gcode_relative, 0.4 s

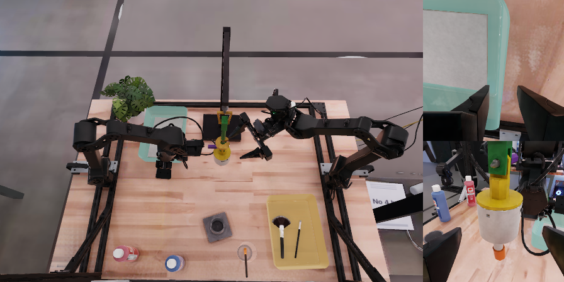R 60 -61 225, -45 87 -20, 89 46 -1, 79. L 73 224 75, 15 34 -93, -99 3 -15, 27. Camera -296 12 1025, 43 2 -90, 1 -100 -1

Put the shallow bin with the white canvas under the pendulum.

T1 G91 G1 X-0.2 Y0.0 Z0.3 A0.0 B0.0 C0.0 S79.3
T2 G91 G1 X1.3 Y3.2 Z-7.7 A0.0 B0.0 C0.0 S27.6
